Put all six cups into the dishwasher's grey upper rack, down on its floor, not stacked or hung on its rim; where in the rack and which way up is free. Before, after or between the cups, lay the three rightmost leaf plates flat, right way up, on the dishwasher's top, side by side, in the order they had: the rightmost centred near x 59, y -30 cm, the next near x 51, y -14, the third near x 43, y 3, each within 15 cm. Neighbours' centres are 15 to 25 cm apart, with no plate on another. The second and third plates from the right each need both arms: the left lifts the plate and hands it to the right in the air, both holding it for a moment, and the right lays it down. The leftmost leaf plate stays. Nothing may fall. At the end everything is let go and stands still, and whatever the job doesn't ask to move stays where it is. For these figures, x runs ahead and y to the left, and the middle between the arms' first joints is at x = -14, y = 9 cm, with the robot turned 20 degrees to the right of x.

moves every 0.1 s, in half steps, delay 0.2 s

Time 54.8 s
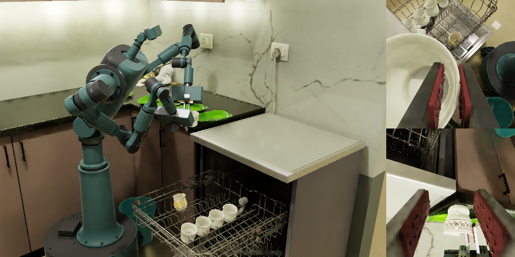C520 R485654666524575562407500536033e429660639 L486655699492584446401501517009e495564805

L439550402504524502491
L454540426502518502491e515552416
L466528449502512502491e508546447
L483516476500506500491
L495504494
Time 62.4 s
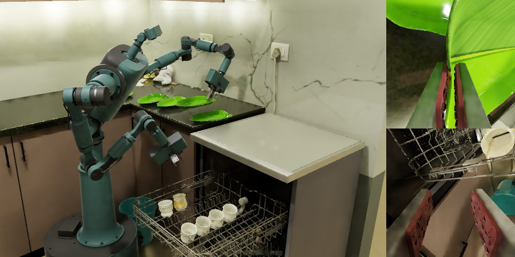C520 R484684657541575551421558479029e400677609 L521649764458580457444440442004e490581831

R534382555504472461500 L544500383500486500496
R534384553504474461500 L542500387500486500496
R534388553502474464500 L529502414500490500496e526522439
R532392551502474464500 L518502442500494500496e516528460
R522416538503482472500e553478527 L509502473
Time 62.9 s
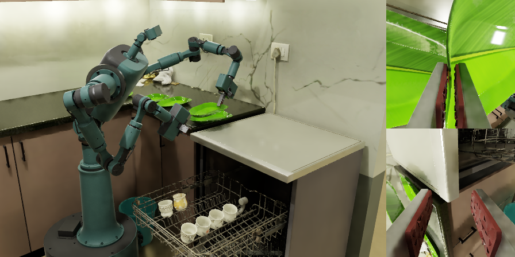C520 R492655670550559563451580465029e416675614 L532649736464580452452440436004e499581812

R515442525502488482500e533482529 L501500494
R507472513501494492500
R504494502
hold
hold
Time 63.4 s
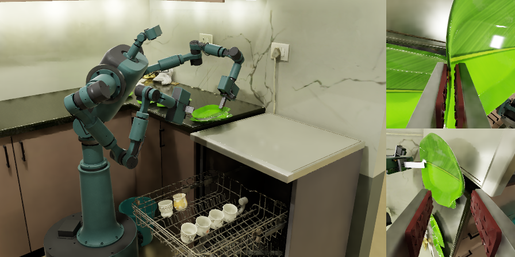C520 R496638678552548571473588461029e429670618 L534650731464580452453440435004e501584808

R503514510
R508526519498500502500
R511534525
R515536529498498502500
R515532529e482500518
R515524527e482498524
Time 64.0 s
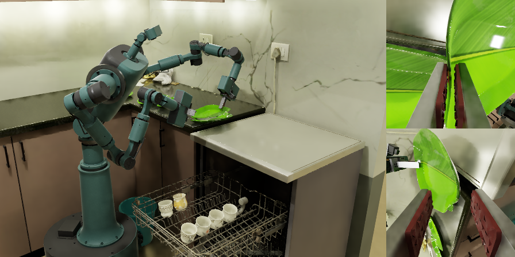C520 R499645683551549571471587460029e426671619 L534650731464580452453440435004e501584808

R514518523
R514514521
R507508511500500502471
R502502502500500502471
R502500500500500500485
